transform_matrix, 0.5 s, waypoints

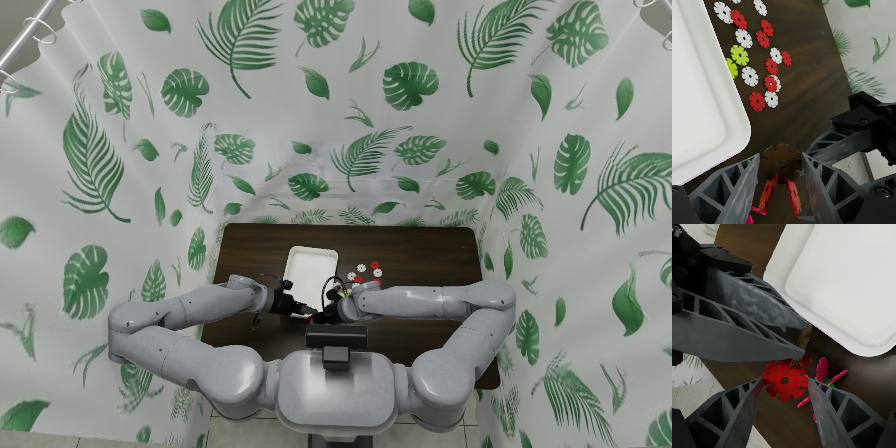R 247 79 117, 0 62 -78, 39 -72 -57, 31. L 274 93 116, 0 -81 -59, -38 -55 74, 31. Camera -122 -12 1320, 52 3 -85, 3 -100 -1
right matrix: 0.919 0.394 -0.003 0.247 0.310 -0.720 0.621 0.079 0.242 -0.572 -0.784 0.117; gripper: 0.031
left matrix: 0.923 -0.385 0.004 0.274 -0.224 -0.546 -0.807 0.093 0.313 0.744 -0.591 0.116; gripper: 0.031

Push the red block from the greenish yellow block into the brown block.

right matrix: 0.917 0.399 0.002 0.255 0.309 -0.715 0.627 0.079 0.252 -0.575 -0.779 0.118; gripper: 0.021
left matrix: 0.923 -0.386 0.009 0.276 -0.222 -0.549 -0.806 0.094 0.316 0.742 -0.592 0.116; gripper: 0.024
